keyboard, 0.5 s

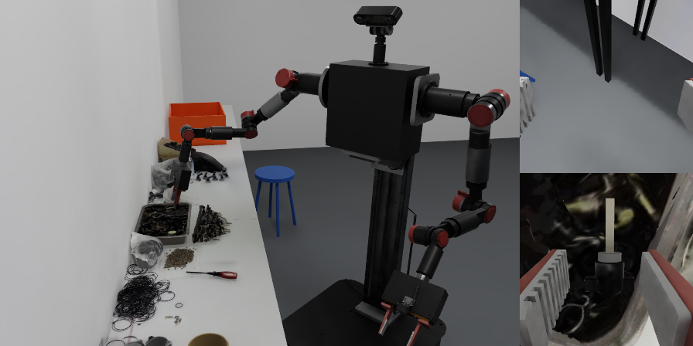R -368 791 1828, -24 97 -10, -41 -1 91, 35. L 347 791 950, -50 67 -55, -73 2 69, 70. Base. Camera 872, 0 34 94, 100 0 0

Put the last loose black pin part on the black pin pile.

R> a4 f20 w2 k1 x6
